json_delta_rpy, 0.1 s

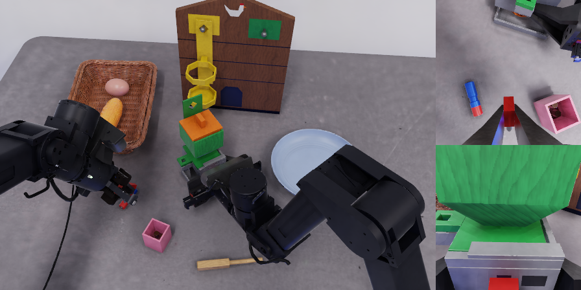R 391 54 55, 79 57 -20, 59 -81 0, 60. L 288 185 96, 31 -39 -86, -61 -78 13, 9. Camera -131 -16 743, 64 5 -77, 9 -100 0

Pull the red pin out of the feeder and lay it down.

{"right": {"grip": 0.21}, "left": {"position": {"x": -9.1, "y": 8.9, "z": -7.0}, "rotation": {"roll": 5.1, "pitch": 4.6, "yaw": 0.2}, "grip": 0.00}}
